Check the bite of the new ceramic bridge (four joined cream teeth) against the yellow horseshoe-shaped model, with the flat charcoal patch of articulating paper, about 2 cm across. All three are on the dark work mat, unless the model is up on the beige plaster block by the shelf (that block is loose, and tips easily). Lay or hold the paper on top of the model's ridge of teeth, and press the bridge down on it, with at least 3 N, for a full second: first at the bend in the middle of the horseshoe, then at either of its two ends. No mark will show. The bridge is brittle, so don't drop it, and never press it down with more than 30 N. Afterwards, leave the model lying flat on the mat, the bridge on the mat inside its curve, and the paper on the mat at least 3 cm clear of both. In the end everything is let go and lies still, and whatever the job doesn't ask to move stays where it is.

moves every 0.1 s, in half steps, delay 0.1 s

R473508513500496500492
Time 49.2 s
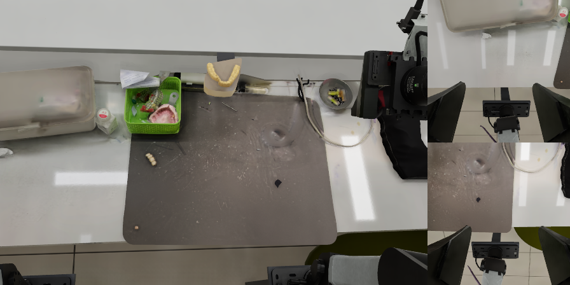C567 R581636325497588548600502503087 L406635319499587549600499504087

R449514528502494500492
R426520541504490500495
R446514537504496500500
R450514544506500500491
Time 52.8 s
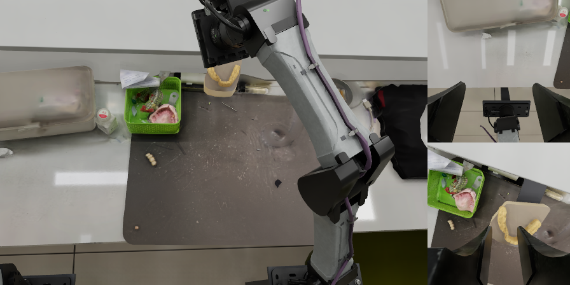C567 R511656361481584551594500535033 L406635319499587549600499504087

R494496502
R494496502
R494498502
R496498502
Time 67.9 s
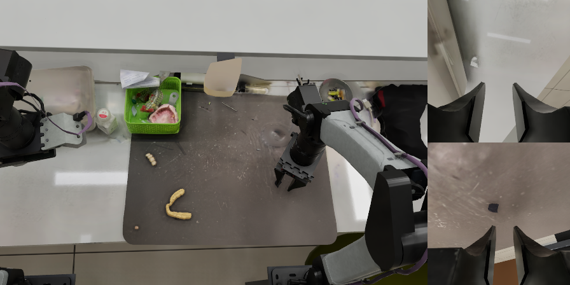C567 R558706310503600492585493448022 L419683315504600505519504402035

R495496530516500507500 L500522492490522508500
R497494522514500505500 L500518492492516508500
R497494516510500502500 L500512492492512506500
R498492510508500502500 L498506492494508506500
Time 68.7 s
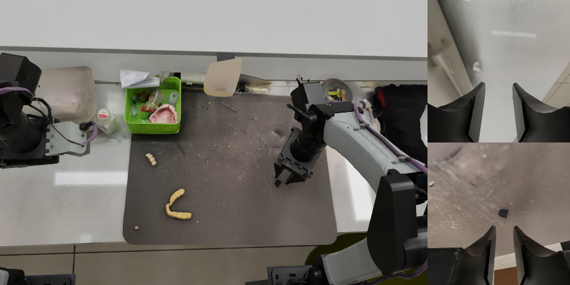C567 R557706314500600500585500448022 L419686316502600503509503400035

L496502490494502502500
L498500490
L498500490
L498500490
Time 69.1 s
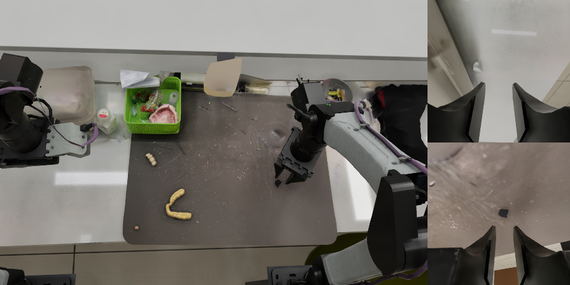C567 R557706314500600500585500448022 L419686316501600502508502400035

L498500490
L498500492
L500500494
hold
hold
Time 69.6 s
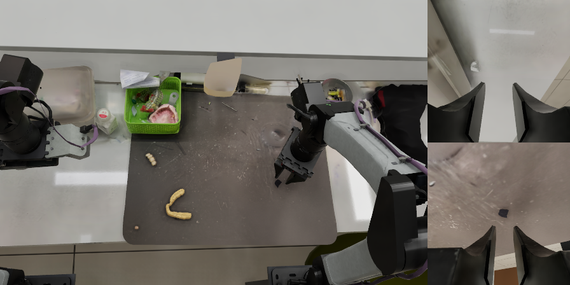C567 R557706314500600500585500448022 L419686314501600500508500400035

hold
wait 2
R498510498498504498504
R496518498498508498500
R496522498498510498500
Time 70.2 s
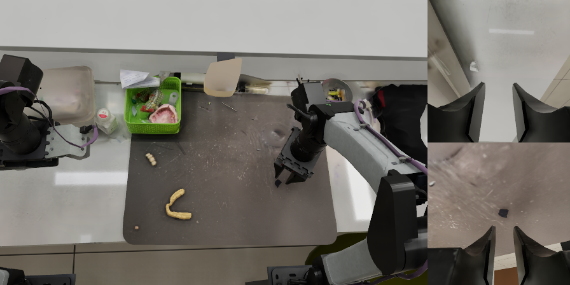C567 R557706314500600500585500448024 L419686314501600500508500400035

R496522500500510498500
R498522506500508500500
R498526506
R498522508
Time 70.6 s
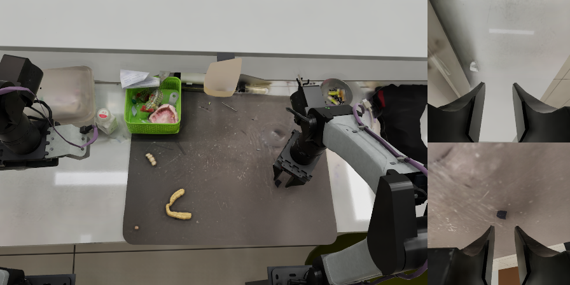C567 R557707313500600499583500445026 L419686314501600500508500400035

R496526504
R496528504
R496526504
R496522504
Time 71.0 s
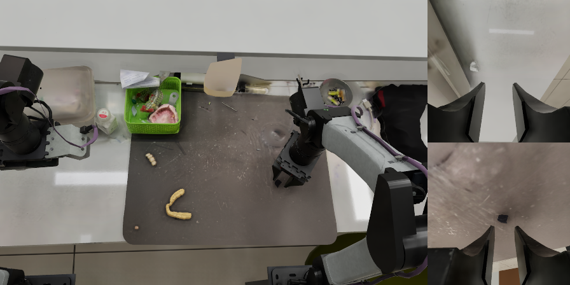C567 R557709313500600500583500445026 L419686314501600500508500400035

R496516504
R496516504
R498516502
R498512500
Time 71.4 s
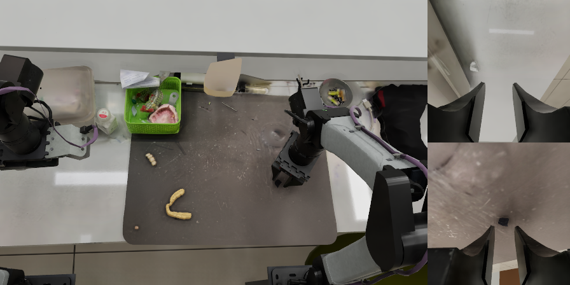C567 R557710314500600500583500444026 L419686314501600500508500400035

R500506500
R498502502
hold
hold
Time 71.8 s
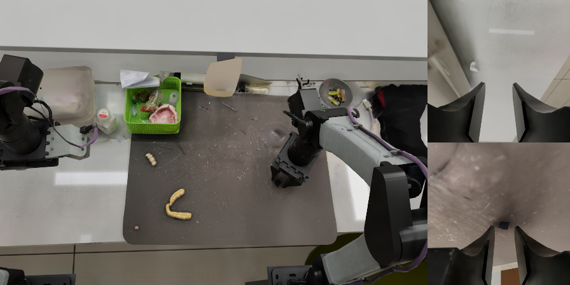C567 R557712314500600499582500443026 L419686314501600500508500400035

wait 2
R500506500
R500512500
R500516500
R500512498
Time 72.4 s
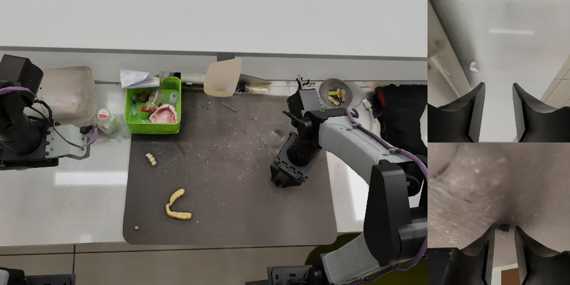C567 R557712314500600499582500443026 L419686314501600500508500400035

R500508500
R500508498
R500506498
R500508498
R500506498
R500508498
R500508498
R500508498
R500506498
R500506498
R500508498
R500508498
R500508498500500500494
R500506498500500498494
R500508498500500500494
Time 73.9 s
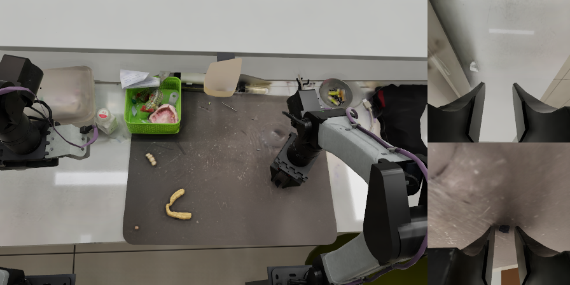C567 R557713314500600499582499443024 L419686314501600500508500400035

R500506498500500500488
R500506500500500500494
R500506498500500500490
R498504498500500500492
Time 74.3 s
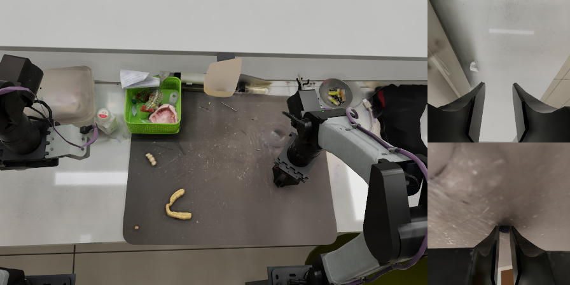C567 R557713314500600499582499443013 L419686314501600500508500400035

R498504498500500500493
R498504498500500500495
R498504498500500500504
R498492496
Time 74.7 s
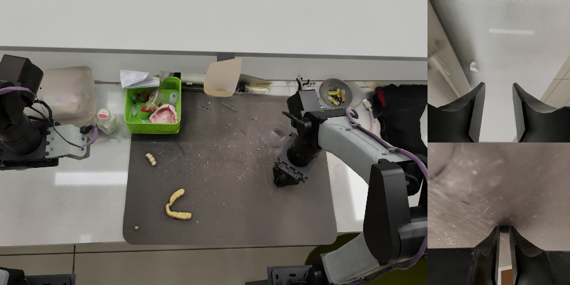C567 R557713314501600499582499443013 L419686314501600500508500400035

R498478498
R494456496500490500500
R490434498502482500500
R464422492502472500500
R440416489504464500500
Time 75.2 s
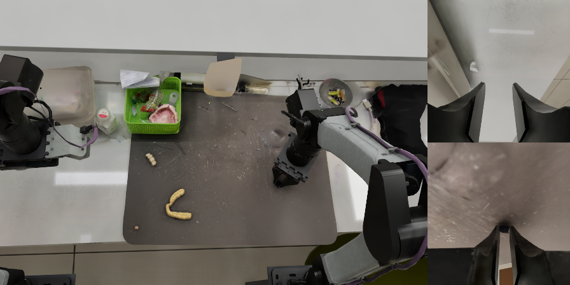C567 R556711313501600498584498445013 L419686314501600500508500400035

R435426481502464500500
R431438473500466500500
R431446473500468500500
R423448472500468500500
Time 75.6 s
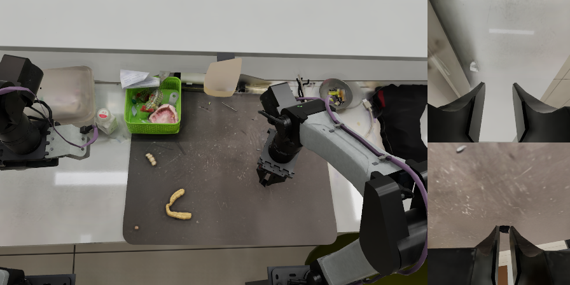C567 R545705311501600499593499462013 L419686314501600500508500400035

R447456481500480500500
R445462481500482500500
R441470479498480498500
R423472474498472498500
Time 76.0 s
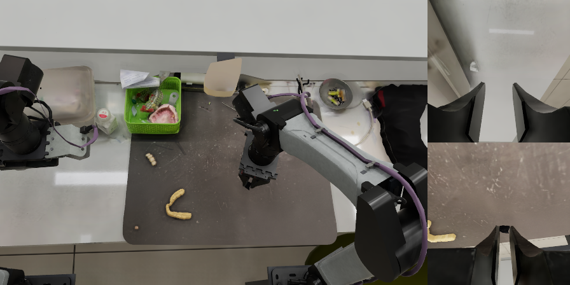C567 R534701309500600501597501476013 L419686314501600500508500400035

R443474481498480498500
R447478481496482498500
R443480481496480496500
R423482476498474496500
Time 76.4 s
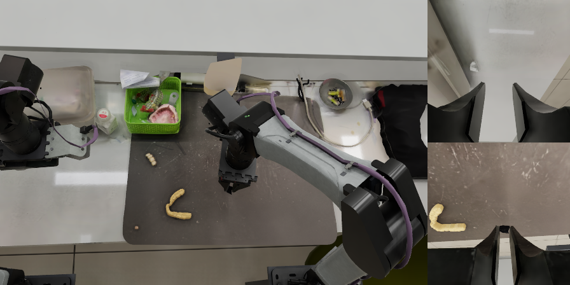C567 R523701306499600501599501488013 L419686314501600500508500400035

R443480479498478498500
R447482479498480498500
R445486481498478496500
R425490480498474496500
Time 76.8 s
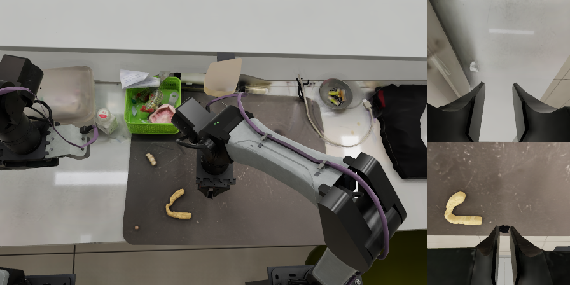C567 R512701303499600500600501501013 L419686314501600500508500400035

R445488479498478496500
R453488482498480496500
R461486484498482496500
R455488486500480496500
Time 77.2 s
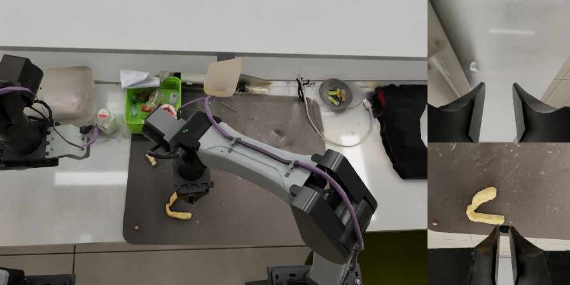C567 R502703300499600500599501512013 L419686314501600500508500400035

R457488482500478496500
R469486484498480496500
R480484491498484496500
R488488493498488496500
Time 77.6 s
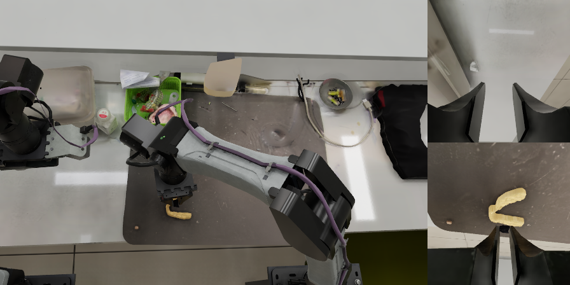C567 R494704298499600500598501520013 L419686314501600500508500400035

R494492492498488496500
R494496492498490496500
R492498494500490496500
R490498496500490498500
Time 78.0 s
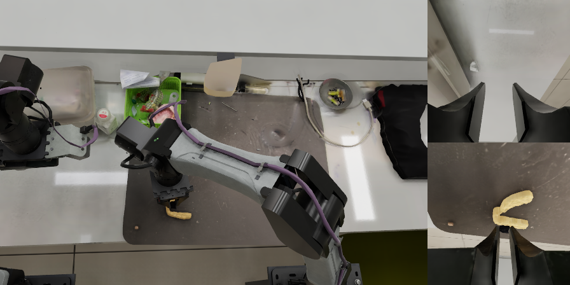C567 R493706298500600500598500522013 L419686314501600500508500400035

R488494497502490500500
R488490501502490500500
R488486503502492502500
R490486506502492502500
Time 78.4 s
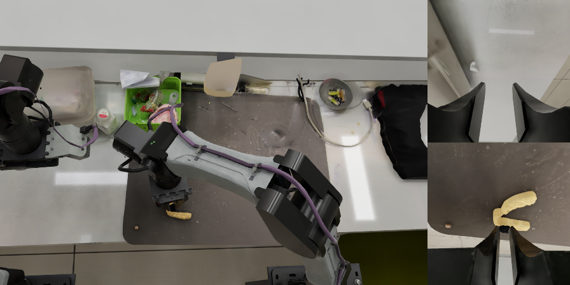C567 R493708296502600499597499523013 L419686314501600500508500400035

R490484506504492502500
R490484506504492502500
R490484506502494502500
R492486504502494502500
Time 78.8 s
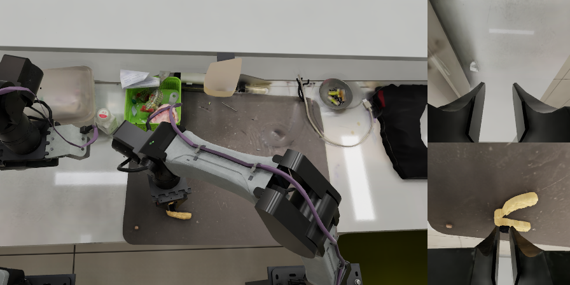C567 R492707297501600499597499525013 L419686314501600500508500400035

R500490500
R506496496
R508498496
R508498496
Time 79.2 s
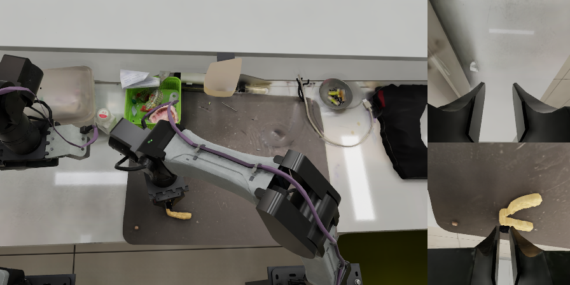C567 R490706297499600500596501527013 L419686314501600500508500400035

R506498498
hold
hold
hold
